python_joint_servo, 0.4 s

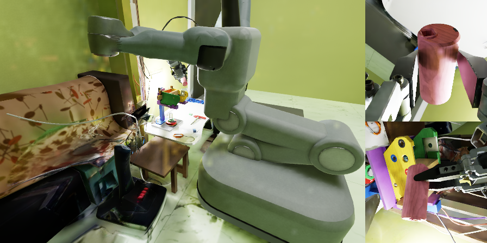R joints -74 -59 -13 121 -46 30 70, 269 -223 346, 15 85 -50, 10 49 87, 101. L joints -35 -60 66 -118 33 -37 34, 303 -156 284, -4 -61 -79, 76 50 -43, 34. Camera -223 800 567, 44 -77 -46, -87 -49 -1
right.servo_j([-1.298, -1.035, -0.220, 2.118, -0.799, 0.523, 1.222])
right.gripper.move(0.101)
left.servo_j([-0.616, -1.051, 1.145, -2.057, 0.584, -0.645, 0.587])
left.gripper.move(0.034)

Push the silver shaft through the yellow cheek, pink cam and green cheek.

right.servo_j([-1.260, -1.066, -0.136, 2.234, -0.783, 0.341, 1.076])
left.servo_j([-0.742, -0.959, 1.178, -2.143, 0.759, -0.766, 0.460])
left.gripper.move(0.000)
